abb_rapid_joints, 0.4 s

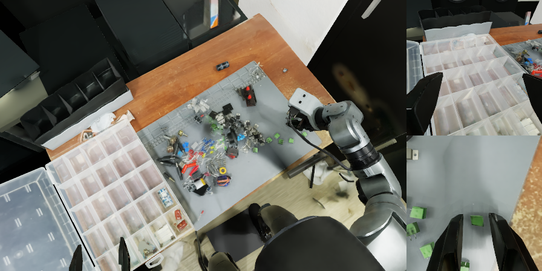R joints -24 -40 -8 -8 -11 67 64, 282 -262 17, 44 23 -87, 43 -90 -2, 25. L joints -7 24 66 -37 -5 59 -82, 221 288 155, 91 -34 -25, -34 -94 6, 82. Camera 161 79 748, 26 -13 -96, -49 -87 -1
T_ROB_R: MoveAbsJ [-24.1,-40.0,-7.7,-8.4,-10.5,67.5,64.0], vmax, fine, tool0;
T_ROB_R: g_MoveTo 25.3;
T_ROB_L: MoveAbsJ [-7.4,24.0,66.4,-37.0,-5.1,58.9,-81.9], vmax, fine, tool0;
T_ROB_L: g_MoveTo 81.8;

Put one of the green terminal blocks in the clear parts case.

T_ROB_R: MoveAbsJ [-24.0,-39.9,-7.8,-8.0,-10.5,66.8,63.9], vmax, fine, tool0;
T_ROB_R: g_MoveTo 3.8;
